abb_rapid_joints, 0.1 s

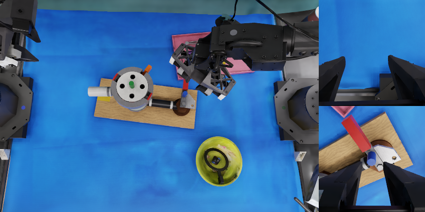R joints -8 5 17 1 68 120, 50 -100 132, 0 3 -100, -61 -80 -2, 24. L joints 48 -35 49 -13 67 50, 120 303 163, -1 -25 -97, -100 -2 2, 47. Camera -129 7 668, 21 -3 -98, 1 -100 3
T_ROB_R: MoveAbsJ [-8.0,4.9,16.8,0.8,68.2,119.5], vmax, fine, tool0;
T_ROB_R: g_MoveTo 24.4;
T_ROB_L: MoveAbsJ [47.7,-35.4,49.0,-12.5,66.5,50.2], vmax, fine, tool0;
T_ROB_L: g_MoveTo 47.0;

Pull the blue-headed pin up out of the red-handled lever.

T_ROB_R: MoveAbsJ [-6.9,6.5,15.7,0.6,69.4,127.6], vmax, fine, tool0;
T_ROB_R: g_MoveTo 24.8;
T_ROB_L: g_MoveTo 47.1;
